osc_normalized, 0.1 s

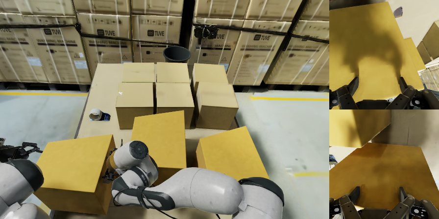R 354 207 332, 26 48 -84, -97 12 -22, 89. L 390 510 333, 3 -86 -52, 96 -12 24, 89. Camera -127 3 1235, 69 -7 -72, -5 -100 5

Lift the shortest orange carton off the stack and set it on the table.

[-0.014, 0.004, -0.052, 0.000, 0.000, 0.000, -0.99, -0.011, 0.000, -0.052, 0.000, 0.000, 0.000, -1.00]
